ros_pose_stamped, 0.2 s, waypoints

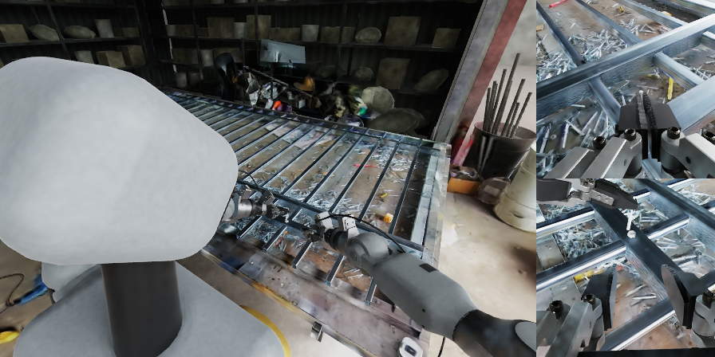R 591 66 161, 43 75 -50, 87 -49 0, 39. L 653 184 141, 78 -46 -42, -50 -86 0, 2. Camera -50 -197 807, 70 47 -54, 56 -83 0
right_pose: {position: {x: 0.5905, y: 0.0659, z: 0.1607}, orientation: {x: -0.748, y: -0.436, z: -0.433, w: 0.250}}
right_gripper: {position: 0.0392}
left_pose: {position: {x: 0.6534, y: 0.1843, z: 0.1414}, orientation: {x: 0.814, y: -0.219, z: 0.519, w: 0.141}}
left_gripper: {position: 0.0018}

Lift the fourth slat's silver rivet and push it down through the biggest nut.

right_pose: {position: {x: 0.5905, y: 0.0659, z: 0.1606}, orientation: {x: -0.748, y: -0.436, z: -0.433, w: 0.250}}
left_pose: {position: {x: 0.6566, y: 0.1822, z: 0.1405}, orientation: {x: 0.817, y: -0.220, z: 0.515, w: 0.139}}
left_gripper: {position: 0.0000}
